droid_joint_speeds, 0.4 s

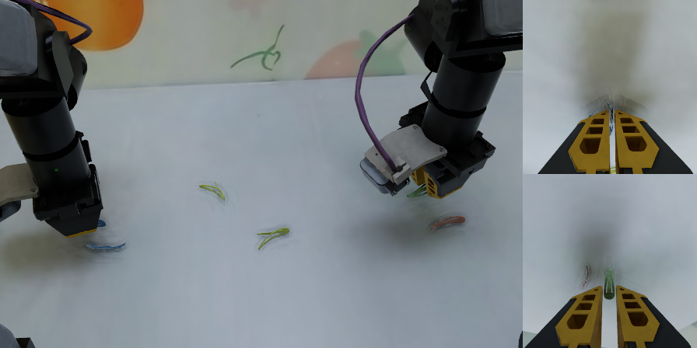R joints 6 97 58 -52 0 -111, 275 -200 47, -2 0 -100, 89 45 -2, 13. L joints -1 100 54 -49 0 -106, 262 227 20, -8 0 -100, 96 26 -7, 2. Camera -113 36 530, 65 -5 -76, -7 -100 0

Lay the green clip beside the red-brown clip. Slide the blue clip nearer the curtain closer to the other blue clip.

[-0.15, 0.17, -0.10, 0.27, 0.00, 0.39, 0.90, -0.04, 0.04, -0.09, 0.14, 0.00, -0.03, 1.00]
